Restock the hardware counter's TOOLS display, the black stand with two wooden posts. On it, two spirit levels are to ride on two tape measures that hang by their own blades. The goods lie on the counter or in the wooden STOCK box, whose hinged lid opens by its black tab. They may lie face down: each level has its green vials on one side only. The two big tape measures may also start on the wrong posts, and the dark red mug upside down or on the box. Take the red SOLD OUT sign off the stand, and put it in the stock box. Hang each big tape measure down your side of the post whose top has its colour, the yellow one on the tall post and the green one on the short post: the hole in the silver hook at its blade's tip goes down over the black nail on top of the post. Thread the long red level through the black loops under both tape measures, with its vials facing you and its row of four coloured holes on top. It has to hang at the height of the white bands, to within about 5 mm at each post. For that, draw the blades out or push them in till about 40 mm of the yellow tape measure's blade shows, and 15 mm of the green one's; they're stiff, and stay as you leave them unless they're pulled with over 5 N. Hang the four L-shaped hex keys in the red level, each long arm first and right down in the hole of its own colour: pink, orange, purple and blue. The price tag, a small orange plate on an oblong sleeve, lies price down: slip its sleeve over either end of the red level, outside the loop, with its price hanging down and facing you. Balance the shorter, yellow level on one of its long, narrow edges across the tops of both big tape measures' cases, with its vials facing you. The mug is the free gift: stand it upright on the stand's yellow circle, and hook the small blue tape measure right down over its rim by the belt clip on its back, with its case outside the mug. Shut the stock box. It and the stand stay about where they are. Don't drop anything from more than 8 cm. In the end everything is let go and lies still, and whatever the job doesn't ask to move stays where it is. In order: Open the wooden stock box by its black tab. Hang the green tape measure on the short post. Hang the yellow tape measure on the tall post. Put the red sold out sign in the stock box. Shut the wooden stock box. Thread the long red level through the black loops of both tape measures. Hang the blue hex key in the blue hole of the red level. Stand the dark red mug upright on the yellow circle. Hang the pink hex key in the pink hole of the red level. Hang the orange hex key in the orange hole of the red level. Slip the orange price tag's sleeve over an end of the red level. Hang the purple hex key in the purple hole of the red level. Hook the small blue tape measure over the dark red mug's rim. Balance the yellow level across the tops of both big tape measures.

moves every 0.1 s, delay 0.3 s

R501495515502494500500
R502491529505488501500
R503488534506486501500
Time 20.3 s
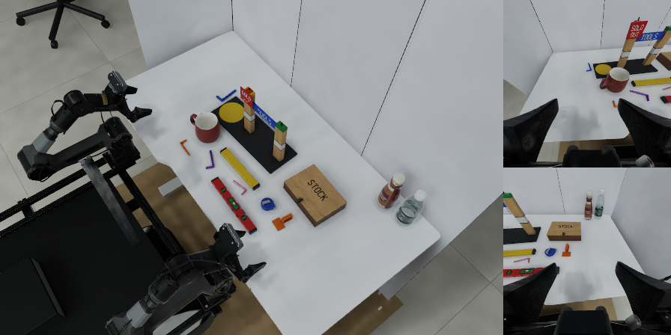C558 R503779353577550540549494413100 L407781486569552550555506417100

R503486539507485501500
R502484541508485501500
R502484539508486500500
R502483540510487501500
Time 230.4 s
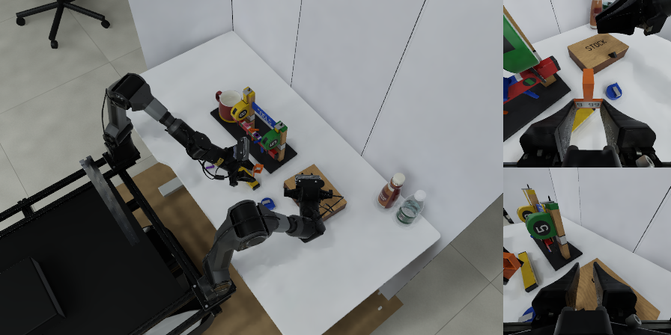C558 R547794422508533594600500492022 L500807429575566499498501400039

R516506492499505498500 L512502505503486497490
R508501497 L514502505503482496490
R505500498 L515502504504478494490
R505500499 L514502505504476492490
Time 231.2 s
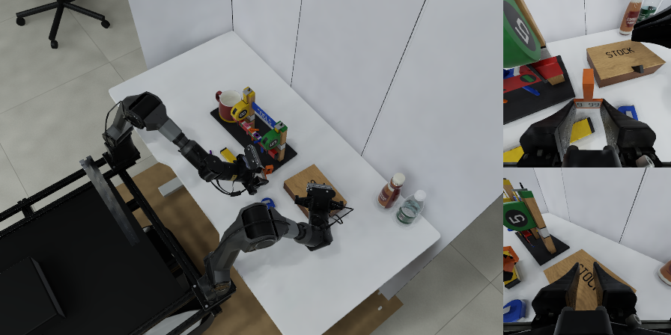C558 R556798417515534593599500484022 L509812430573560531536505407039

L516496514503486492490
L516496515503489493490
L515496515503491494490
L513496515502492495490
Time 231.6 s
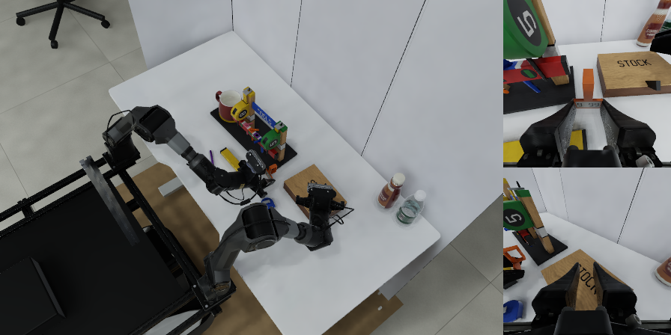C558 R557798416516534593599499483022 L514813431571554546553503415039

L511495515502493496490
L510495514502494496490
L509495514503495496490
L508495513503495497490
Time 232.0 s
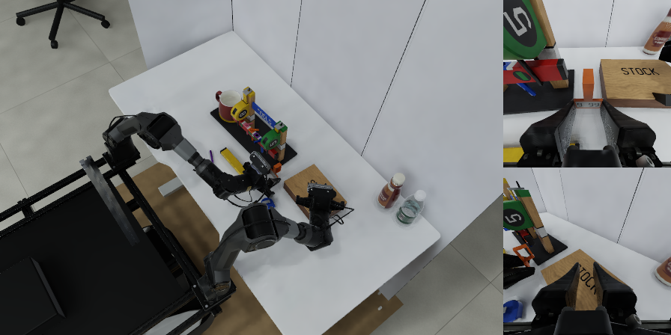C558 R557798416516534593599499483022 L518814433570551551558502419039

L508495512502495497490
L506494511502496497490
L504494510502497498490
L502495509503497498490
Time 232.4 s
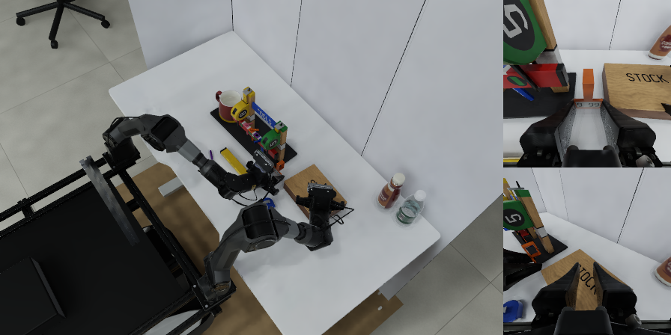C558 R557798416516534593599499483022 L521814435569549554561500421039

L501495507503498498490
L501494507502498499490
L501494507502498499490
L501495506
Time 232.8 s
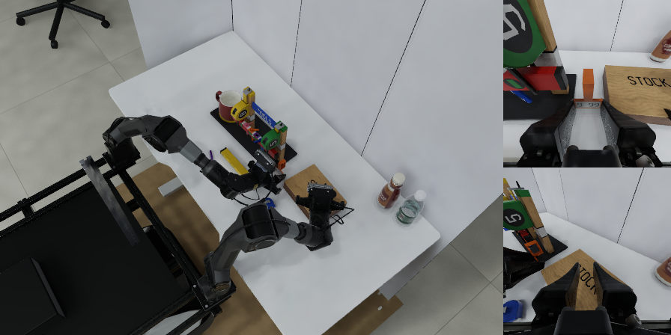C558 R557798416516534593599499483022 L522814436568548555562501422039

L500496504
L500498502
hold
hold
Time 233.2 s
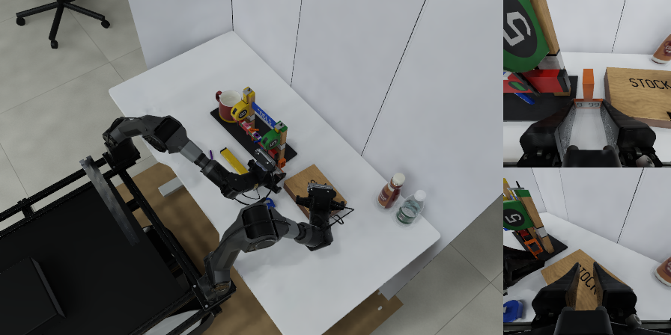C558 R557798416516534593599499483022 L522813437568547556563501423039

hold
L498498502
L497497504
L495496506
L494495506
L494496506
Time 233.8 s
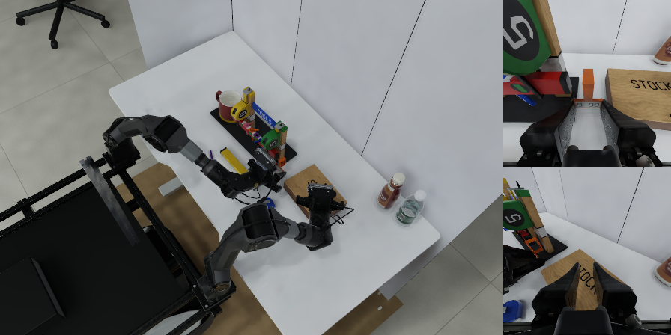C558 R557798416516534593599499483022 L522813438568547557563502423039

L496497504
L498498501
L500498499
L501498498497501499490
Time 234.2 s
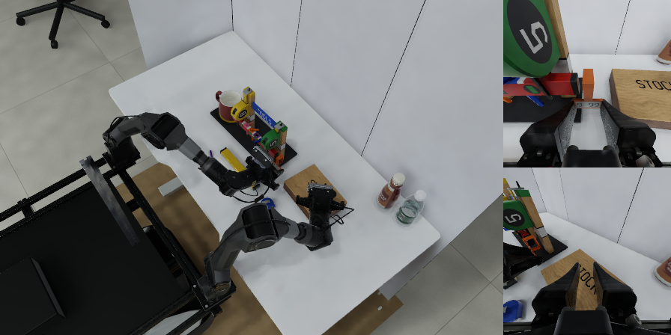C558 R557798416516534593599499483022 L520813441567546558564503423039

L501498498497501499490
L500499498
hold
hold
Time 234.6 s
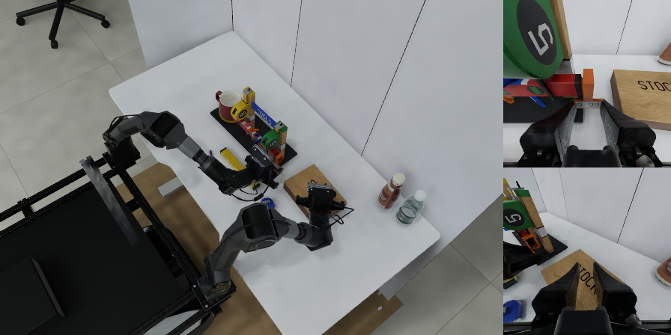C558 R557798416516534593599499483022 L520812441568547557564502423039

hold
hold
hold
L500500501
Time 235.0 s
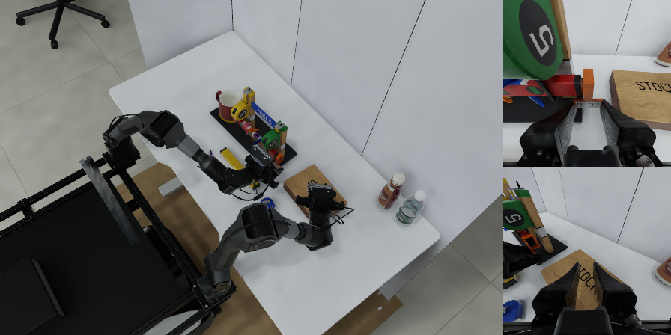C558 R557798416516534593599499483022 L520812440568547556564501423039

L499501501
L499501502
L498501503
L498500503
L498499503
L499499503
L499499504
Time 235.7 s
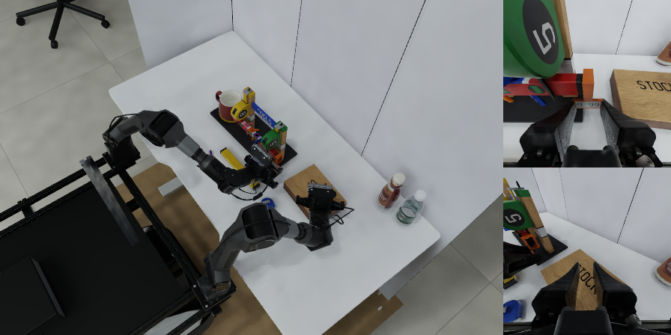C558 R557798416516534593599499483022 L519812441568548556564501423039

L499500504
L498500504
L499500503
L499500502
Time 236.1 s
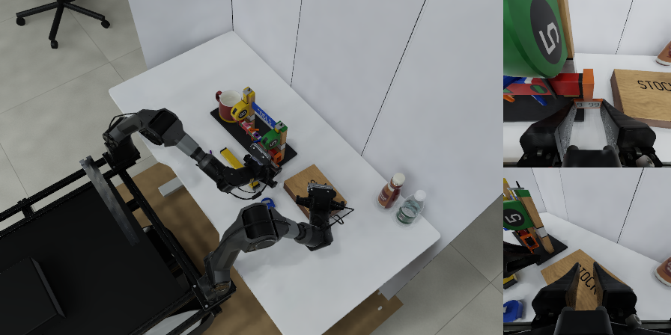C558 R557798416516534593599499483022 L518812441568548556563500422039

hold
hold
L500500502
hold
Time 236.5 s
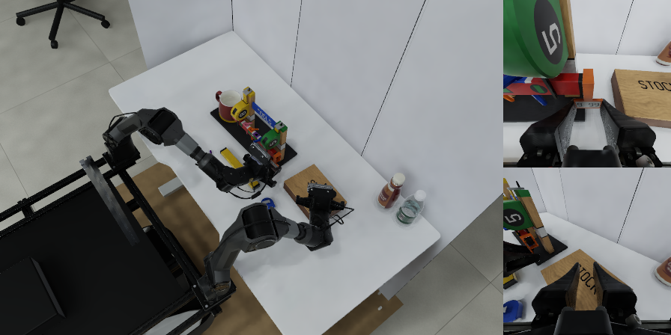C558 R557798416516534593599499483022 L518812441568548556563500422039

L500500502501500501490
L501500502
L500500503
L500500503
L499500504
L498500504
L498500504
L498500503
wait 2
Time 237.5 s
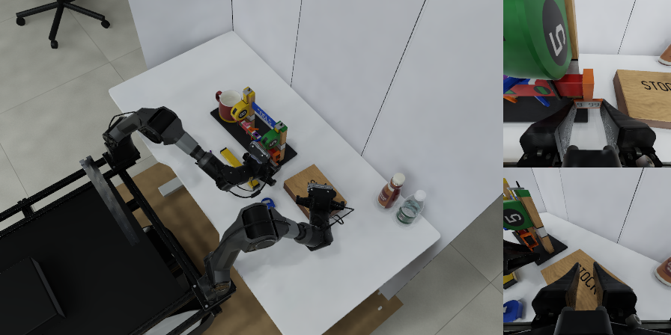C558 R557798416516534593599499483022 L517812443567548556563501423039

hold
hold
L499500501499502499490
L497499502
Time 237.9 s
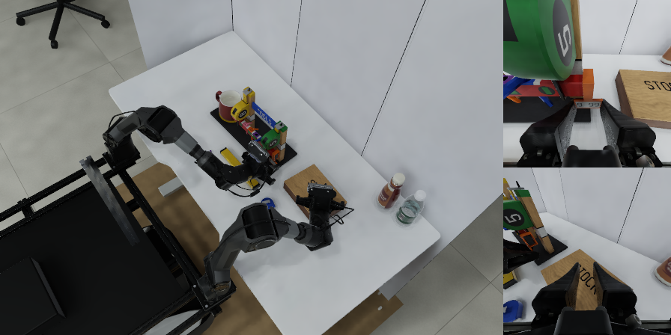C558 R557798416516534593599499483022 L517812444567548557564502423039

L496500504
L496500504
L498500503
hold
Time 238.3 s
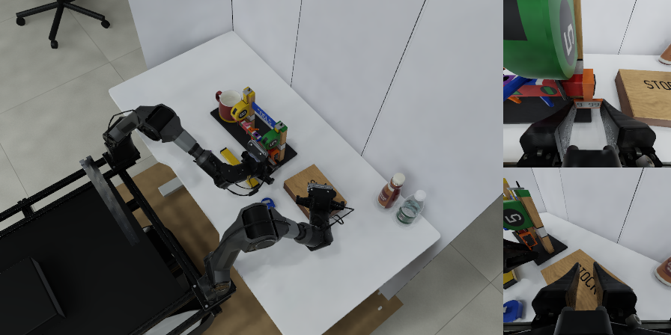C558 R557798416516534593599499483022 L516812444568548555562501422039

L500499500500501500515
L500499500500501500515
L500500500500501500512
hold
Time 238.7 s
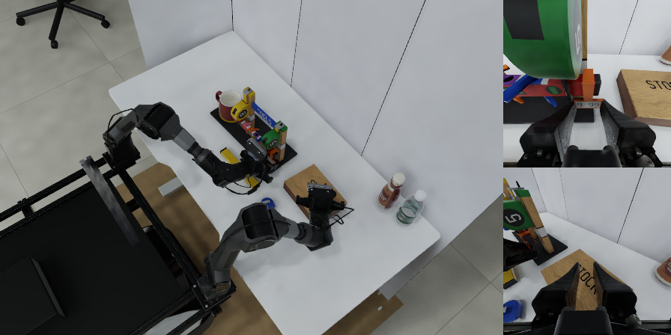C558 R557798416516534593599499483022 L516812445569548555562501422040

hold
hold
L492497494500499500500
L484495488500498500500
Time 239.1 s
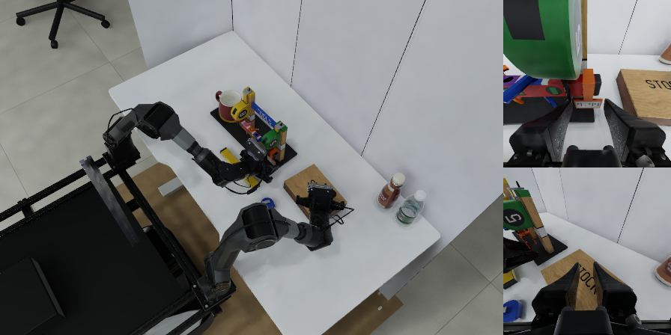C558 R557798416517534593599499483022 L516812445569548554562501421053

L476492489499496501500
L471491489498496502500
L465493502493492505493
L461495513489489508493
L471498513492491507500
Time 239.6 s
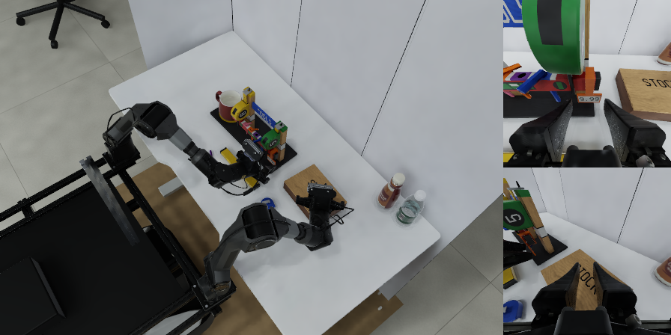C558 R557798416517534593599499483022 L510810443568548555563500422053

L469501515491490508493
L465503518490489509493
L470503515492491508500
L467504515491490508494
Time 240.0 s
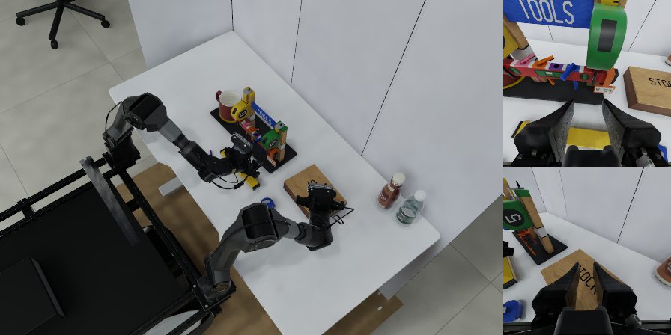C558 R557798416517534593599499483022 L501807445560558555570495429043

L462505515489490510494
L468505512491492508500
L466506511490491509493
L463508511488489510493
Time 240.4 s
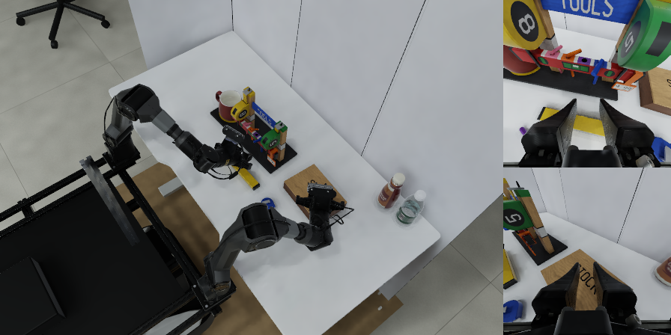C558 R557798416517534593599499483022 L490807450549569553578492438035

R490489505500501501500 L464508510487489510492
R481479510499503502500 L469508509488489509495
R473471514498505502500 L473508507490490508500
R477477512499504502500 L480507505493493506500
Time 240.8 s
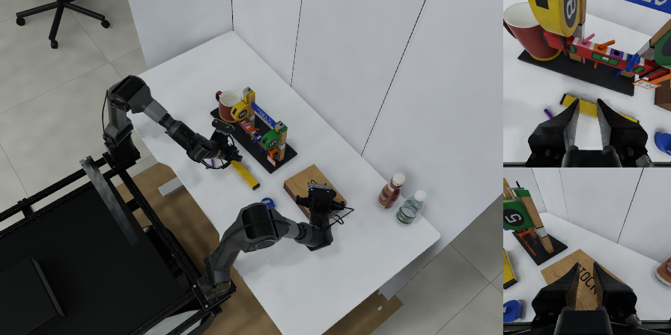C558 R557798416517534592598499482022 L479808453537579548585491449025

R478478513499505503500 L482507504494493506500
R477477516499506503500 L483508505493492506500
R474473519499507504500 L481509506491491507500
R481481514500505503500 L485507504494493506500
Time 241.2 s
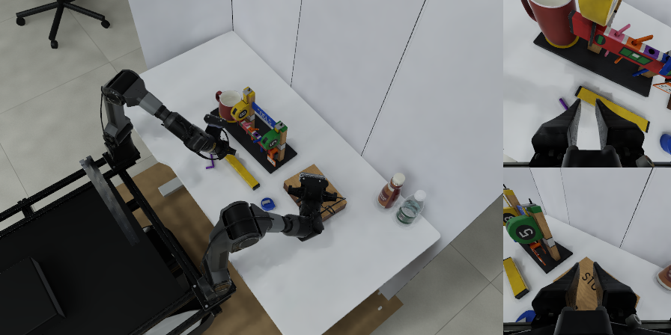C558 R549789421521536591597499477022 L473809455528586542591491459024

R483483516501506504500 L488507503493493505500
R482482521501508504500 L489507504492492505500
R478478526502509505500 L488508504491491506500
R484482518502507504500 L491506503493493505500
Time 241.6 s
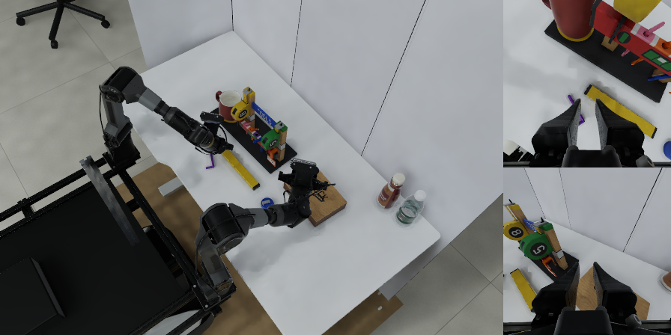C558 R544782426525537589596501473022 L469810457521590538594492468024

R484481518503507505500 L491506501493494505500
R480479521504508507500 L491506501492492504500
R475476526505509509500 L490506501491491505500
R481480518504507507500 L492506501493493504500
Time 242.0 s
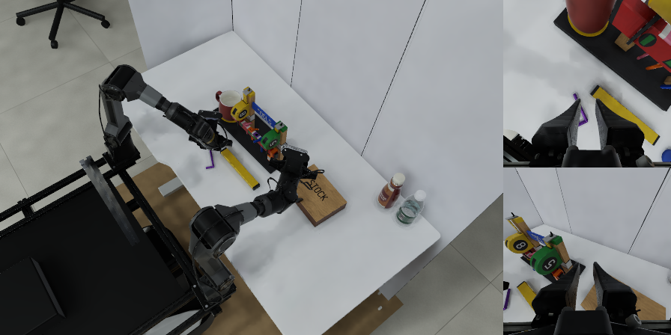C558 R538778434530538588593507465022 L467812459514594532597493478024

R478482514504507508500 L493505500493493504500
R472482513504507510500 L493505499491492504500
R465479516505508512500 L492505499490491504500
R475483511504506508500 L494503499492493503500
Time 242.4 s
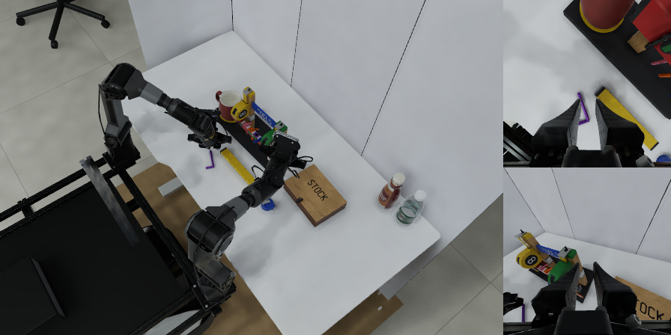C558 R531773441534538586589516458022 L465813460509596526599494488024

R474485506504506509500 L495503498492493503500
R469487504503506511500 L495503498491492503500
R461485505503506514500 L494503498490491503500
R458486501502506515505 L495502497489490503500
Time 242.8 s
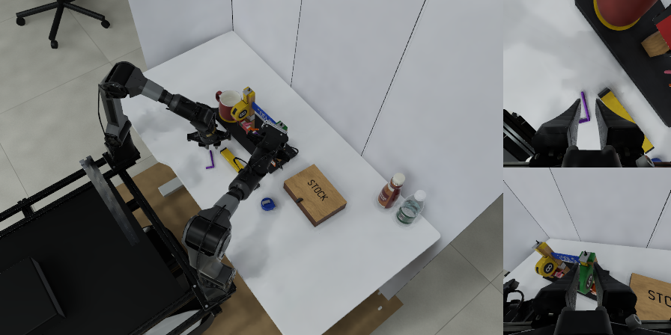C558 R521769446535539585584527453022 L464813460504598518600496499024

R457489497500506515505 L496501497488490502500
R460491495500505514500 L496501497489490502500
R472493495500504510500 L497501496492493502500
R477494494500503508500 L498502496495497501500
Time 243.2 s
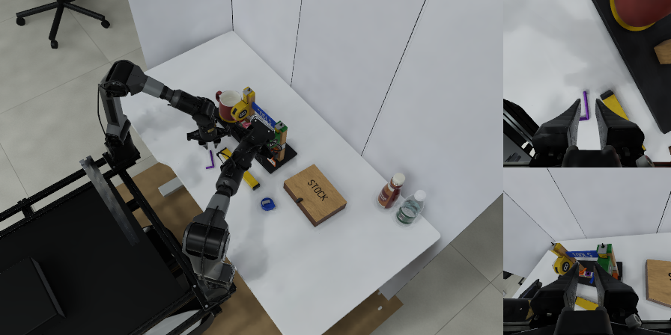C558 R507767447534543584575541448027 L463813461501600508599498512024

R480495493499502507500 L498502496497499501500
R480495492499501507500 L498502496
R482495493500501506500 L499501497
R485495494500501504500 L499501497
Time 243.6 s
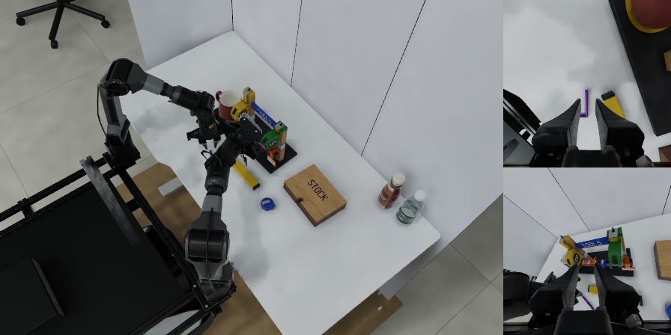C558 R498767446532548582567549445027 L463813461499600503598500518024

R487495495500501503500 L500501497
R489494495500501503500 L500501498
R490494495
R491494495501500502500
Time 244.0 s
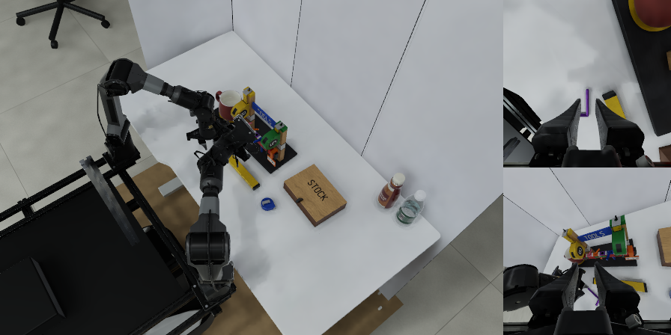C558 R493767445530551580563552443027 L463813460499600501598500519024

R490494496501500503500
R493494497
R496495497
R498495497
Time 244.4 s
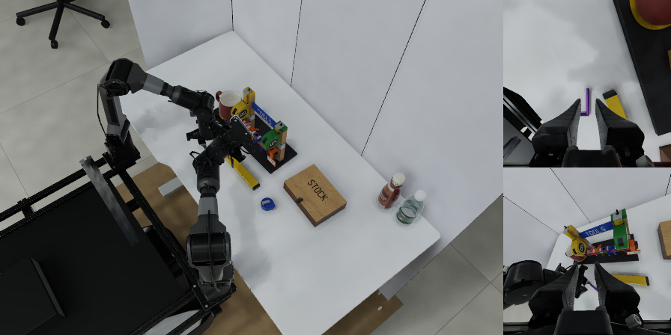C558 R490767444529553580561554442027 L463813460499600501598501518024

R499495497
R499495498
R499495498
R499496498
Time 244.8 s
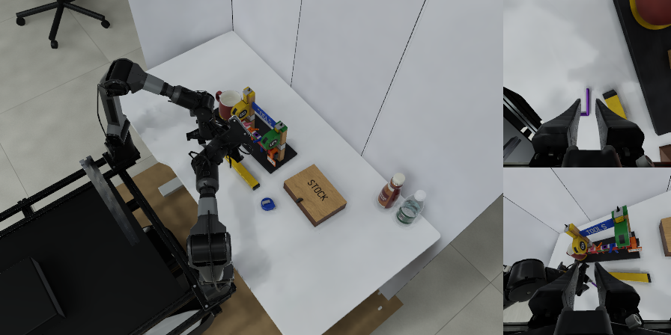C558 R489767444528553580560555442027 L463813460499600501598501518024

R500497499
R500498500
hold
hold
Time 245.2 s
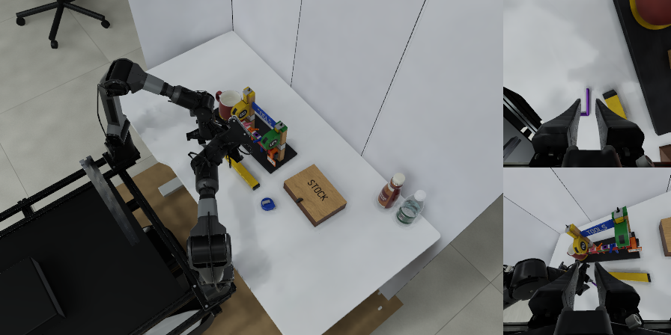C558 R489766443528552580560555443027 L463813460499600501598501518024

L500509501
L500518502499500501500
L500522502
L500521501
L500518500
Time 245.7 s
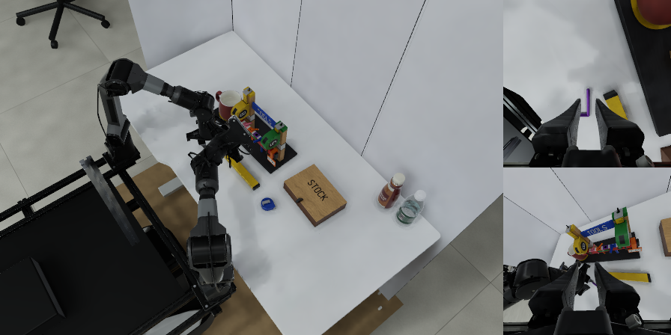C558 R489766443528552580560555443027 L462815460498600501598501518024

L500516500
L500511500
L500506501
L500502501
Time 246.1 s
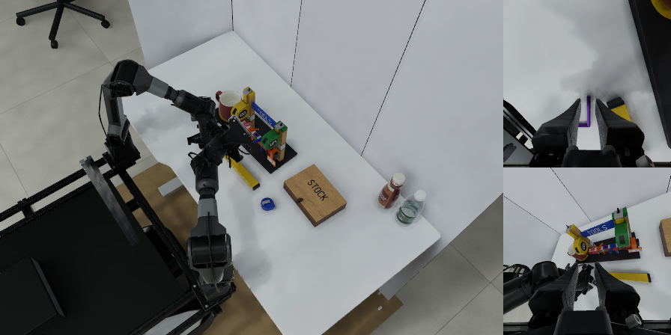C558 R489766443528552580560555443027 L462822460498600500598502518024

hold
hold
hold
L499501500500500501477
